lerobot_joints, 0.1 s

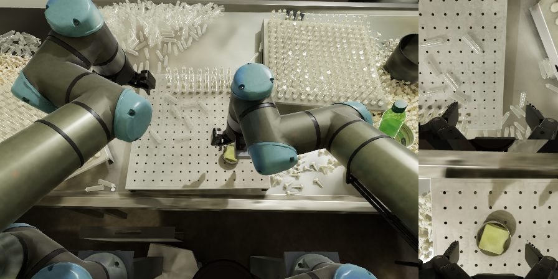R joints 104 -94 124 -121 -91 15, 363 -79 125, 1 0 -100, 0 100 0, 88. L joints 62 -96 116 -123 -84 -27, 498 223 218, 24 0 -97, 0 100 0, 87. Camera 86 6 767, 43 -1 -90, 1 -100 1
{"right_j1.pos": 103.9, "right_j2.pos": -94.4, "right_j3.pos": 124.4, "right_j4.pos": -120.8, "right_j5.pos": -90.7, "right_j6.pos": 14.6, "right_grip.pos": 100, "left_j1.pos": 61.8, "left_j2.pos": -96.3, "left_j3.pos": 115.8, "left_j4.pos": -122.8, "left_j5.pos": -83.8, "left_j6.pos": -26.7, "left_grip.pos": 100}

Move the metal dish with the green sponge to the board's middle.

{"right_j1.pos": 104.2, "right_j2.pos": -93.5, "right_j3.pos": 125.1, "right_j4.pos": -122.3, "right_j5.pos": -90.6, "right_j6.pos": 14.9, "right_grip.pos": 100, "left_j1.pos": 61.5, "left_j2.pos": -95.3, "left_j3.pos": 115.7, "left_j4.pos": -123.9, "left_j5.pos": -83.8, "left_j6.pos": -27.0, "left_grip.pos": 100}
